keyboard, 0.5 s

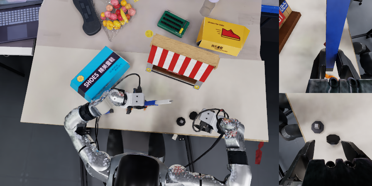R 270 837 46, -48 85 23, 43 1 90, 57. L 29 803 107, 77 64 -8, -12 1 -99, 18. Camera 919, 1 98 19, 100 -1 0

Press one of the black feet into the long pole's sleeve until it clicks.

R> d14 f22 w10 i1 e1 j3 L> a11 r23 w5 k4 q9 l18 x15
